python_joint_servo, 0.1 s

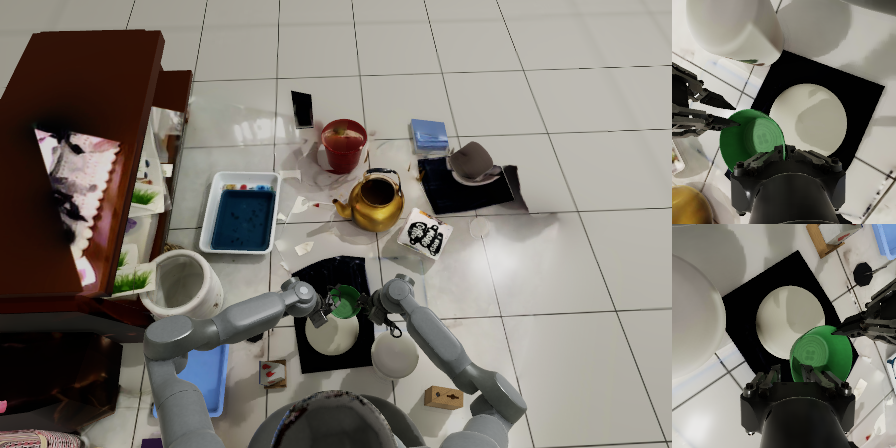R joints -33 60 -13 86 -55 26 -67, 480 -97 175, 17 30 -94, 47 81 34, 30. L joints -2 -61 68 -81 24 1 47, 479 3 171, 16 -29 -94, -47 82 -34, 4. Camera 66 -1 1542, 48 -2 -88, -4 -100 0
right.servo_j([-0.568, 1.050, -0.227, 1.498, -0.955, 0.445, -1.164])
right.gripper.move(0.030)
left.servo_j([-0.035, -1.064, 1.192, -1.415, 0.421, 0.011, 0.815])
left.gripper.move(0.004)

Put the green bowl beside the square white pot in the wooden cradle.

right.servo_j([-0.568, 1.048, -0.226, 1.500, -0.953, 0.445, -1.164])
right.gripper.move(0.032)
left.gripper.move(0.000)
